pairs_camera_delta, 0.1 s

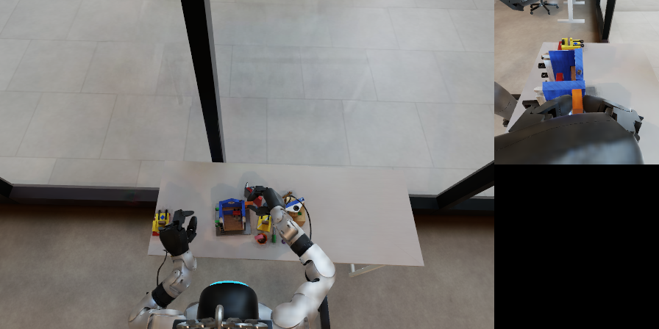R 10 136 1021, -87 25 42, -2 -88 47, 10, tips -19 81 126, -19 96 121, -51 43 53. L -170 158 917, 44 -62 65, -33 -79 -52, 15, tips 19 70 124, 14 86 122, 47 33 51. Camera 1110, 2 -45 -89

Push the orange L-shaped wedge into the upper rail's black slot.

R: position x=-1 y=+3 z=+7 rotation rx=+0.1 ry=+0.1 rz=-0.2 grip=-10 thumb thumb_x=+0 thumb_y=+0 thumb_z=+0 index index_x=+0 index_y=+1 index_z=+0 | L: position x=+0 y=+0 z=+0 rotation rx=+0.1 ry=+0.0 rz=+0.0 grip=+6
